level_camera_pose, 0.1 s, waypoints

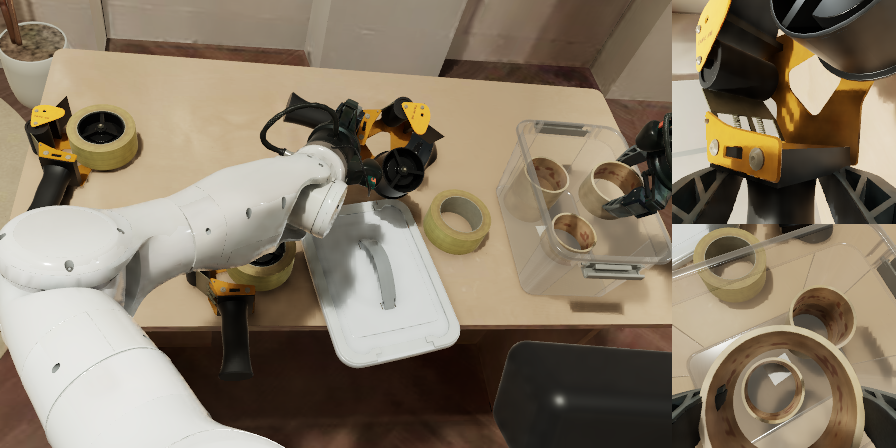R 565 672 602, -32 91 26, 39 -13 91, 84. L 136 683 680, 31 37 88, -18 93 -32, 45. Camera 853, 14 81 57, 99 -17 0
R641668400468591526539487591084 L534671420531537588482593468045

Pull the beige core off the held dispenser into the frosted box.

R641675400467591526538487591042 L534671420532537588482593468000
